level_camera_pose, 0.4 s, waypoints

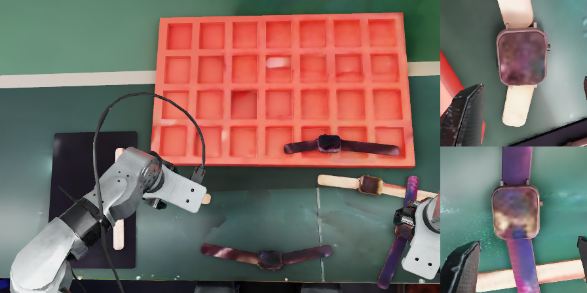R 270 777 39, -2 100 -7, -92 1 39, 50. L -170 783 109, 7 100 -5, -40 -1 -92, 49. Camera 845, -9 97 24, 100 9 0
R568694260498600493408501539050 L457696277507600495460499408049

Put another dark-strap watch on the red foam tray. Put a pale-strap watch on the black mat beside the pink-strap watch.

R568696257497600492407500536050 L459696278510599496464500407050
